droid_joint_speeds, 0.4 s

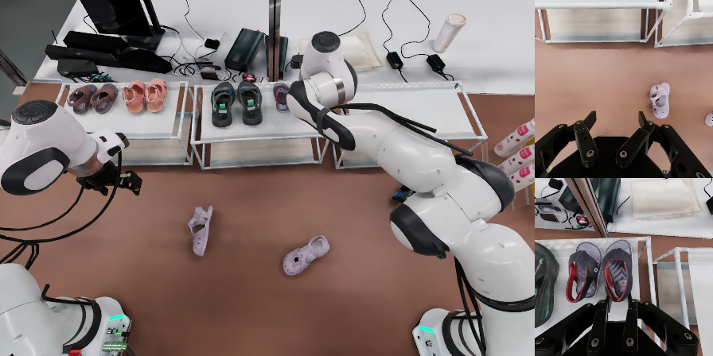R joints 49 50 -28 -62 16 123 21, 715 -102 208, 30 3 -95, 10 -99 0, 34. L joints -49 -40 32 -155 22 117 -35, 334 438 253, 0 0 -100, 4 -100 0, 83. Camera 6 6 1012, 46 2 -89, 3 -100 0

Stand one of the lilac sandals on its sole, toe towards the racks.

[-0.01, 0.00, 0.01, 0.00, -0.01, 0.00, 0.00, 0.61, 0.00, 0.00, 0.00, 0.00, 0.00, 0.00, 0.00, 0.02]
